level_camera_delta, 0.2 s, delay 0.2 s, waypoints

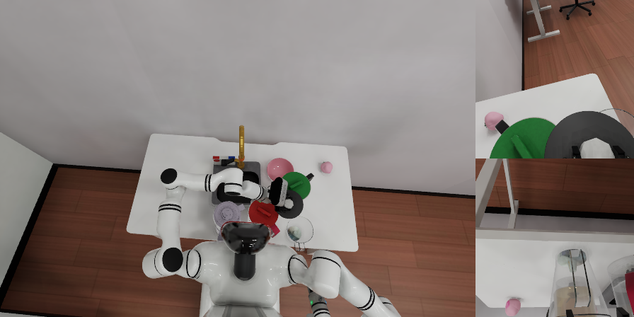R 292 1178 38, -4 56 82, -100 0 -5, 51. L 205 1029 267, 68 74 -1, -22 19 -96, 41. Camera 1345, 0 91 42, 100 0 0

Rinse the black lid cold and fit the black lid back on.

R500499501500499501501 L518506478503509503459
